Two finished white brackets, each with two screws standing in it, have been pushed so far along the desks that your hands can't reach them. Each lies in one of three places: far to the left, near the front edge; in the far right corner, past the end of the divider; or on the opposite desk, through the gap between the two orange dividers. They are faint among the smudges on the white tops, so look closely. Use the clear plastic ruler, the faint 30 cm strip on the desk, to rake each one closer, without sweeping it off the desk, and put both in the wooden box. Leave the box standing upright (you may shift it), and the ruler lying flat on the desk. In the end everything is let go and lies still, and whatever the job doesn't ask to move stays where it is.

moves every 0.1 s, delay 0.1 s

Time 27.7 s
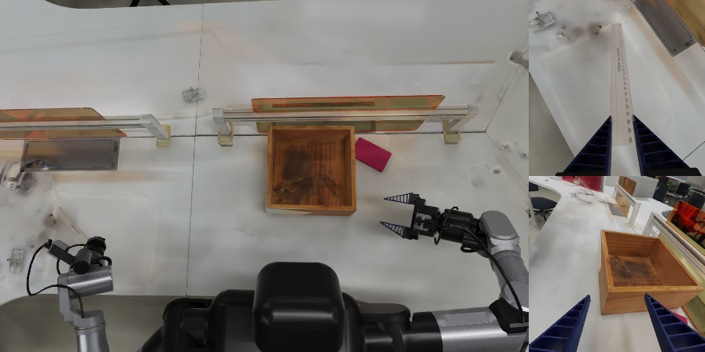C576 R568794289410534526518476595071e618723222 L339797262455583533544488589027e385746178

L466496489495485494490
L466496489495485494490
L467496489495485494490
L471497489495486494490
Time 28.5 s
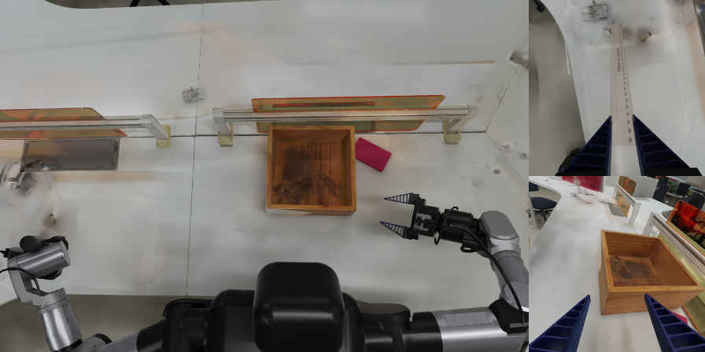C576 R568794289410534526518476595071e618723222 L319794256460591509513496599027e375738194

L489500496498495498490
L490500497498495497490
L492500496499496497490e495488508
L494499497499497498490e496488505
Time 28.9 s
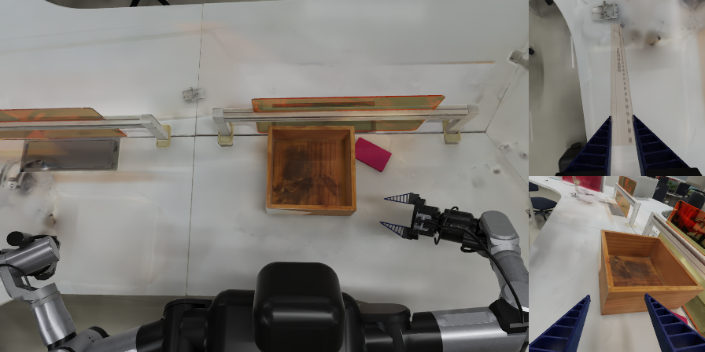C576 R568794289410534526518476595071e618723222 L315794255462593505506497600027e373735197

L495500496
L496500498499498499490
L496500499499498499490
L495500498499497499490
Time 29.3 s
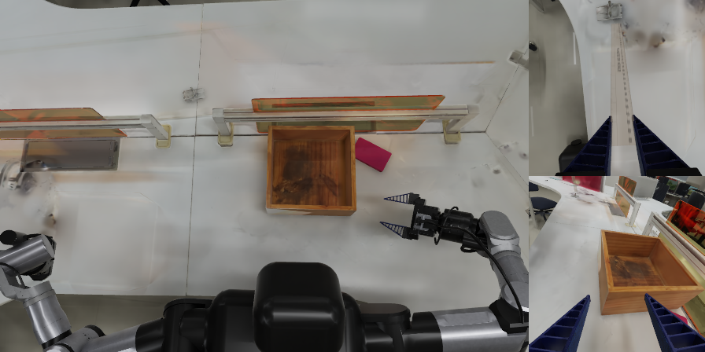C576 R568794289410534526518476595071e618723222 L313794254463593502503499600027e372732199

L496500498499497499490
L497500499
hold
hold
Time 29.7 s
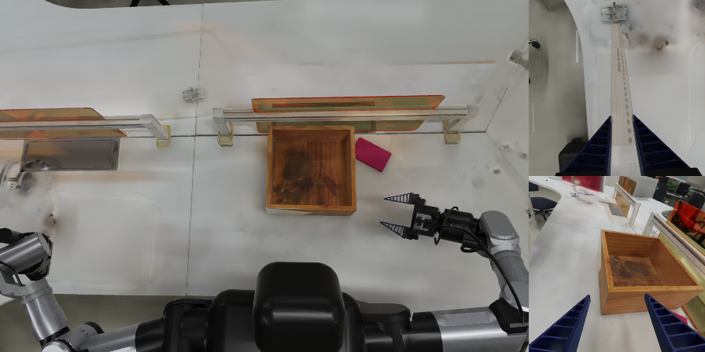C576 R568794289410534526518476595071e618723222 L311793253464593500501500600027e372731201

hold
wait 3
L488501499
L477502499500499499490
L472503497
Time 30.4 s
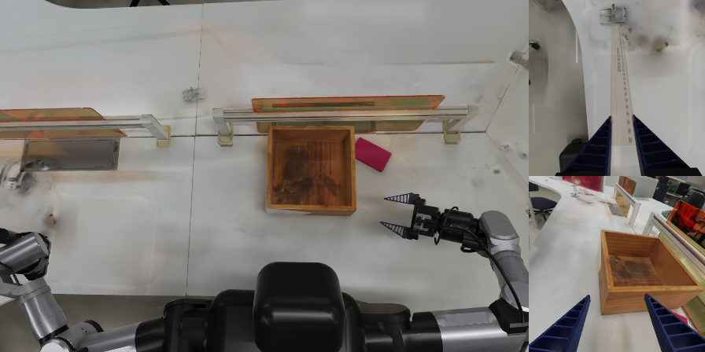C576 R568794289410534526518476595071e618723222 L307794253464593500501500600027e371731205

L472503497
L475509497
L479514498
L489522498
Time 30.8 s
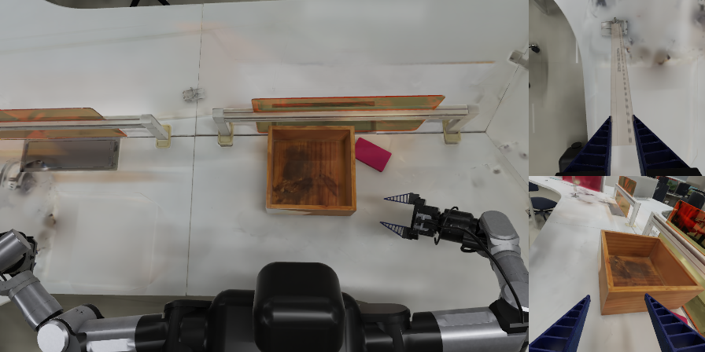C576 R568794289410534526518476595071e618723222 L297797253465594500501500600027e371730213

L496526499
L514515499500499496490
L527499500500499493490
L532492502500500493490
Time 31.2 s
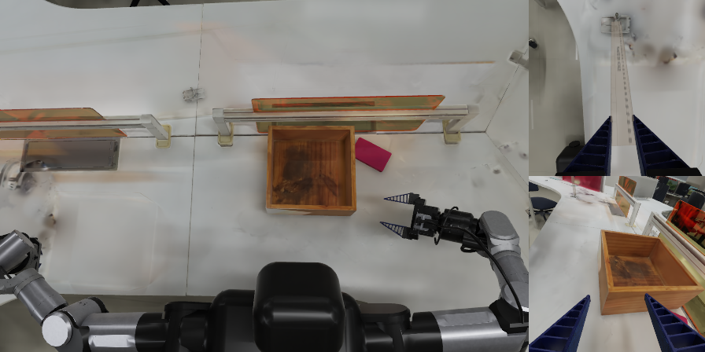C576 R568794289410534526518476595071e618723222 L301802253469595500499500600028e371732214

L532493501500501494490
L533497501500501496490
L533500501
L534501501500501499490
